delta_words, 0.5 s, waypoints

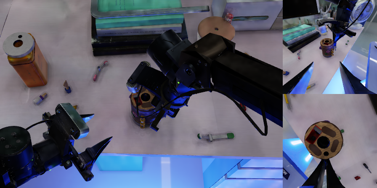R 48 593 284, -20 97 11, 50 1 87, 4. L -97 555 218, 73 34 59, 63 0 -78, 60. Camera 682, -1 88 48, 100 1 0

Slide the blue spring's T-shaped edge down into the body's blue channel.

R left 1 down 13 tipaway 0 close 3 L up 1 tipaway 0 open 1
